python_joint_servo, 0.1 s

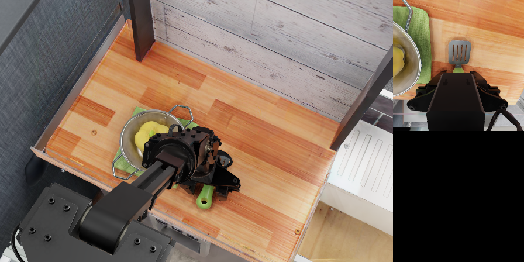R joints 3 12 42 -13 36 1, 247 -12 18, 0 -14 -99, 21 -97 14, 37. Camera 64 -88 766, 32 16 -93, 46 -89 0
arm.servo_j([0.045, 0.203, 0.739, -0.218, 0.625, 0.013])
arm.gripper.move(0.037)

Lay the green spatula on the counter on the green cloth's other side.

arm.servo_j([0.051, 0.176, 0.733, -0.212, 0.654, 0.011])
arm.gripper.move(0.038)
